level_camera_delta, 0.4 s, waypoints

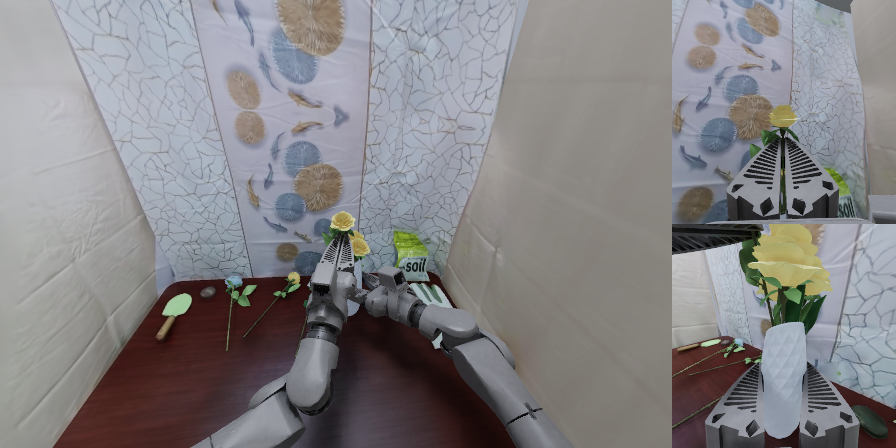R 35 528 569, -63 25 74, 76 0 65, 74. L 17 348 536, 19 -28 94, 98 -6 -21, 3. Base. Camera 647, 0 50 87, 100 1 0

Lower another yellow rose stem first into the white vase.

R500500500500500500495 L504542506500502501497 B500500500
